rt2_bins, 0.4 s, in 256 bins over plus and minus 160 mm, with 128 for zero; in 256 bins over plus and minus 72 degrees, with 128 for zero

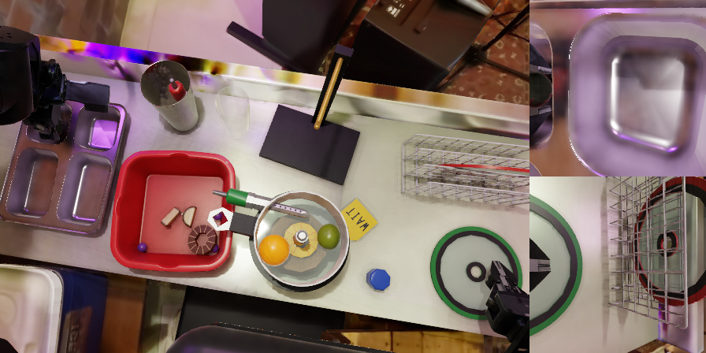R 247 -400 68, 72 1 -69, 2 -100 0, 0. L 390 526 22, -18 25 -95, -97 -20 14, 31. Camera 183 25 802, 22 4 -97, 17 -99 0

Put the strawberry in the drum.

0 128 128 128 128 128 128 255 131 124 141 128 128 128 188
